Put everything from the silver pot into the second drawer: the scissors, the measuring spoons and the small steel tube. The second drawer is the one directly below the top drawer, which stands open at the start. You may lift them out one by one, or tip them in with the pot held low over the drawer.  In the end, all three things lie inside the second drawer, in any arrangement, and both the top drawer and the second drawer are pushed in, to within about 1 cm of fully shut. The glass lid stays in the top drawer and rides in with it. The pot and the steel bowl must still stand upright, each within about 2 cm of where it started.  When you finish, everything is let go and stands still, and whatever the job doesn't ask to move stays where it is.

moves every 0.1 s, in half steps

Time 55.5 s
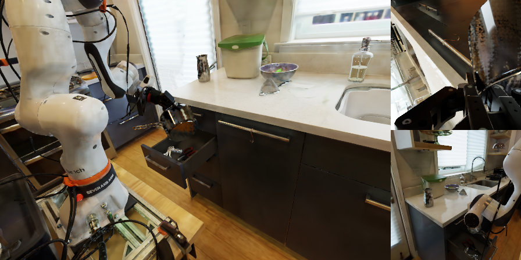C530 R470587457584544468476583550009e415468399

R484450418604542509491
R490438426602548507491
R500422430598552507491
R518388434594556503491
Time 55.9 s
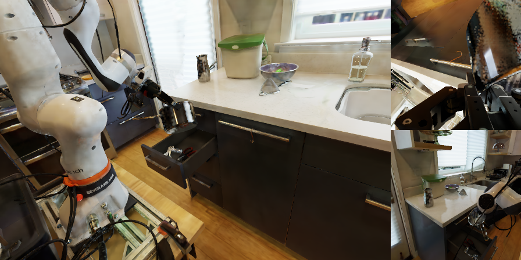C530 R470580445575559471492553585008e408460376

R534360439590558501491
R564354448580552500491
R585362458572544498491
R621396471558530498491
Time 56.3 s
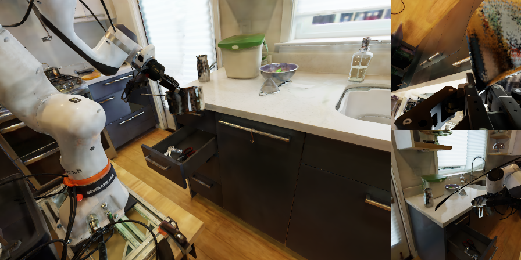C530 R481561434568568472516523596008e400458354

R649428484544518499491
R672454497532508499491
R692466505526504497491
R706466518522502495491
